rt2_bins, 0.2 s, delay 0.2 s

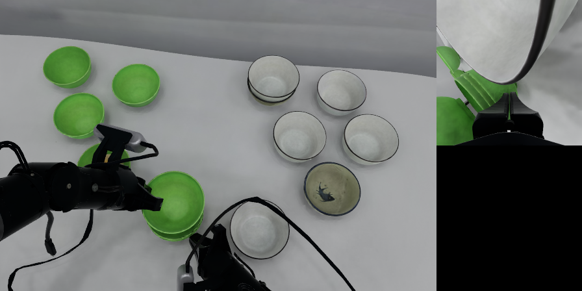R 269 45 46, 56 60 -57, -71 -2 -71, 0. L 328 142 143, 29 -30 -91, 26 94 -22, 3. Camera 163 -7 751, 40 4 -91, 11 -99 0

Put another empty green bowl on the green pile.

0 129 129 128 128 128 128 255 128 128 119 128 128 128 255
